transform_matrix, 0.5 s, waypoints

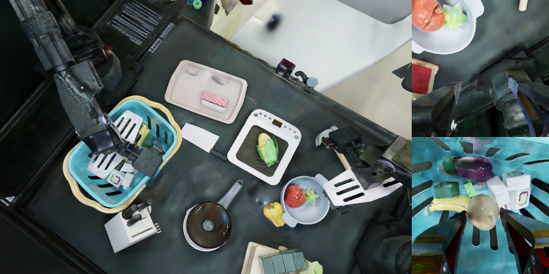R 145 -238 93, 0 2 -100, 100 6 0, 40. L -31 257 163, 8 29 -95, -79 60 11, 60. Camera 160 6 757, -23 -15 -96, -55 84 0
right matrix: -0.061 0.998 -0.003 0.145 0.998 0.061 0.016 -0.238 0.016 -0.002 -1.000 0.093; gripper: 0.040
left matrix: -0.602 -0.794 0.084 -0.031 -0.748 0.598 0.287 0.257 -0.278 0.110 -0.954 0.163; gripper: 0.060

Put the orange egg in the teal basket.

right matrix: -0.055 0.998 -0.020 0.141 0.998 0.055 -0.002 -0.243 -0.001 -0.020 -1.000 0.057; gripper: 0.024
left matrix: -0.603 -0.794 0.084 -0.031 -0.748 0.599 0.286 0.257 -0.277 0.110 -0.954 0.163; gripper: 0.061
